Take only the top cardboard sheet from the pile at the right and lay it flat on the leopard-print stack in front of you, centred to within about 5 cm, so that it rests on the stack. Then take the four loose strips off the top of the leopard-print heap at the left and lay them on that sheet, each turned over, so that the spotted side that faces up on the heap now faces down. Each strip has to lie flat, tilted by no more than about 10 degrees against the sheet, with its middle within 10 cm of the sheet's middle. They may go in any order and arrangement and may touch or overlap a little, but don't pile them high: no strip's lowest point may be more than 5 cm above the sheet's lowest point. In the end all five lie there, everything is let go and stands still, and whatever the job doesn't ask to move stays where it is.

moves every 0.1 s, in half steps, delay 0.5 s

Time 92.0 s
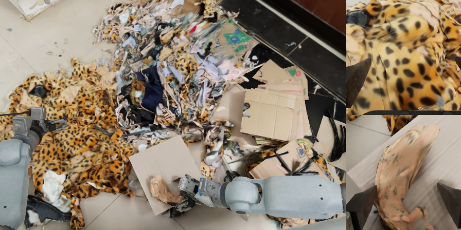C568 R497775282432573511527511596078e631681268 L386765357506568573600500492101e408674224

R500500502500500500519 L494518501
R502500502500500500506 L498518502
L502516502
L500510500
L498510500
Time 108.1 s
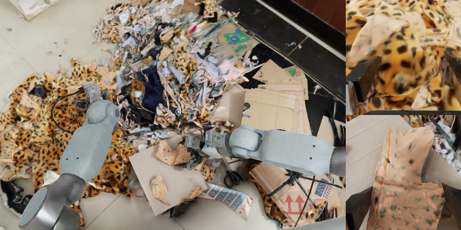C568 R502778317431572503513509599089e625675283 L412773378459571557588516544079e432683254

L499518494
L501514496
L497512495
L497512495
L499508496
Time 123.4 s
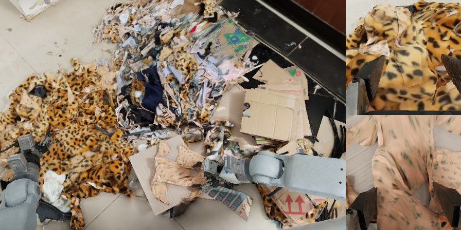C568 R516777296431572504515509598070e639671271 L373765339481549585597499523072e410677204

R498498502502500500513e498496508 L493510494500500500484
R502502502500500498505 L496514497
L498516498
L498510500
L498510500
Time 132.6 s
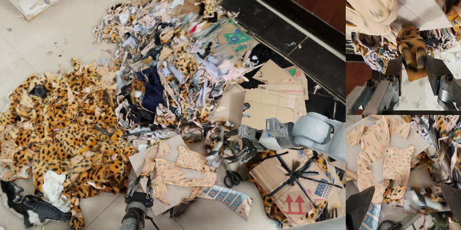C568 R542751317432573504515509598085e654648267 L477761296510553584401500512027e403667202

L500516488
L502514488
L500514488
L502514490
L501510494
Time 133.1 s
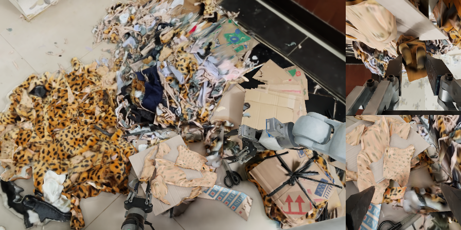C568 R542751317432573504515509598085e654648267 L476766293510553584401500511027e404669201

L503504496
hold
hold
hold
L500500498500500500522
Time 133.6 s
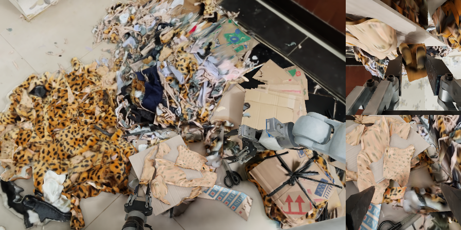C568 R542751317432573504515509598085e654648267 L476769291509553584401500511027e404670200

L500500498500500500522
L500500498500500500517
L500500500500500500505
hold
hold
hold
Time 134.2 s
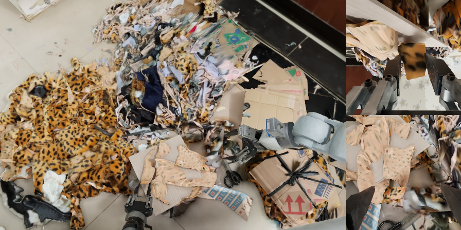C568 R542751317432573504515509598085e654648267 L476769291510553584401500512037e405670200

hold
hold
L500486500
L500472500
L494450501
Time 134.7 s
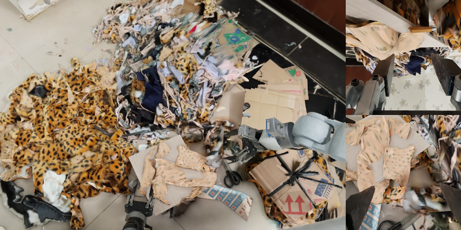C568 R542751317432573504515509598085e654648267 L476769291510553584401500512047e404669200

L491436502
L473424505
L458416506
L446416505
L448416506
L458432506
L468446506
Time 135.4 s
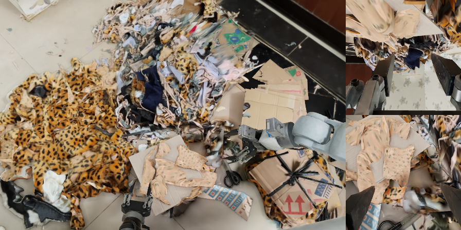C568 R542751317432573504515509598085e654648267 L474759290510554584401500512047e400662199

L487472503
L497488504
L504498503
hold
hold
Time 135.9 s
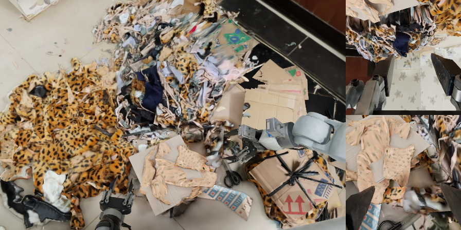C568 R542751317432573504515509598085e654648267 L462742290510554584401500512047e392643198

hold
hold
hold
hold
hold
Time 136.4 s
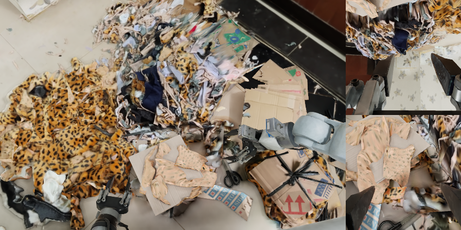C568 R542751317432573504515509598085e654648267 L461739291510553584401500512047e391639197

hold
hold
hold
hold
hold
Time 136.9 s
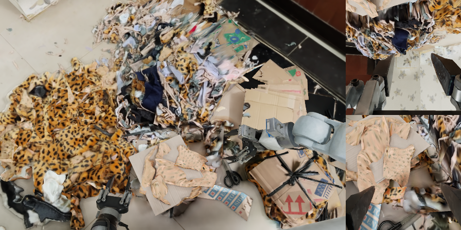C568 R542751317432573504515509598085e654648267 L461739291510553584401500512047e391639197

hold
hold
hold
hold
hold
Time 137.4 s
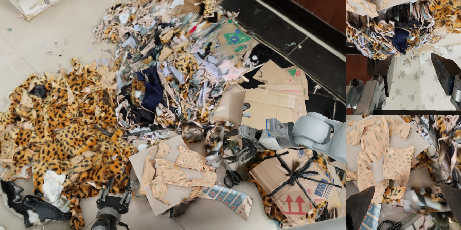C568 R542751317432573504515509598085e654648267 L461739291510553584401500512047e391639197

done
